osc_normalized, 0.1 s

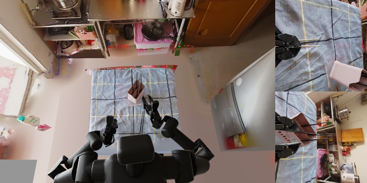R 490 -92 185, 88 26 -40, 22 -96 -16, 32. L 341 168 57, 64 -8 -76, -11 -99 1, 4. Camera 38 -23 1377, 39 0 -92, -3 -100 -1

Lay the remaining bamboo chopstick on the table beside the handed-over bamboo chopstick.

[-0.048, 0.006, -0.038, -0.016, 0.055, -0.027, 0.40, 0.005, 0.085, -0.027, 0.000, 0.000, 0.000, 1.00]
